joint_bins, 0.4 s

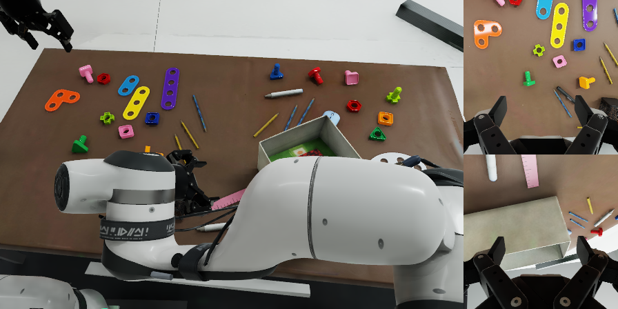R joints 45 17 31 -96 -40 82 -28, 299 53 193, 41 -52 -75, 89 42 20, 88. L joints -1 -1 4 -92 -1 93 9, 558 464 340, 3 -1 -100, -7 -100 1, 87. Camera -8 -38 847, 51 6 -86, 9 -100 -2

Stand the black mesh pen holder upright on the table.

141 143 132 134 96 135 101 255 128 128 128 128 128 128 128 254
